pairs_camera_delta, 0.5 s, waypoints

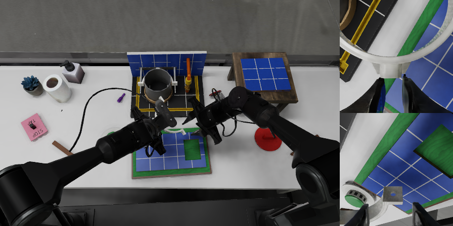R 66 47 768, -55 36 75, 52 85 -3, 36. L -55 50 775, 9 -1 100, 54 84 -4, 17. Camera 849, 0 -42 -91

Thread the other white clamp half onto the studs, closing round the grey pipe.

R: position x=+59 y=-30 z=-34 rotation rx=+11.3 ry=+0.0 rz=-5.6 grip=+1 | L: position x=+7 y=+3 z=-6 rotation rx=-3.1 ry=+0.3 rz=-8.6 grip=-17
